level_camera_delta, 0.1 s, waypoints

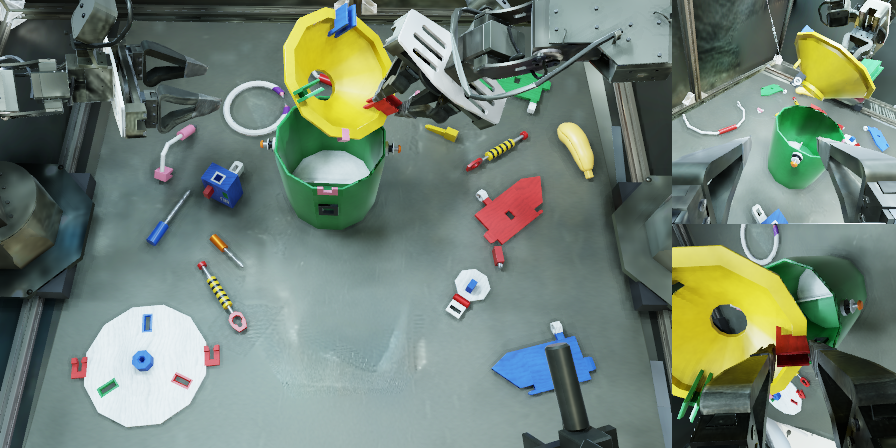R 58 608 455, -56 79 27, 74 61 -26, 24. L -163 618 490, 92 28 28, 35 -25 -90, 63. Camera 836, -1 90 44, 100 1 0

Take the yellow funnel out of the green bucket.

R505498501514485525476 L510493500494502496490
